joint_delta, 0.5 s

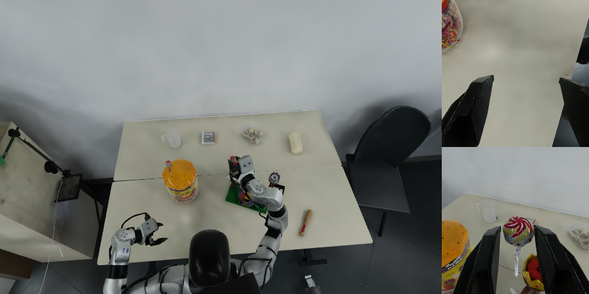R joints -82 -47 -4 -3 97 73 -40, 390 -88 344, 89 42 -17, 42 -91 -4, 26. L joints 24 74 48 -24 -42 28 -78, 188 208 135, 28 -72 -64, -93 -38 1, 56. Camera -106 -13 1159, 57 -3 -82, -5 -100 0

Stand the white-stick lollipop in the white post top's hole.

R526385439547463555647474 L500500500500500500500501
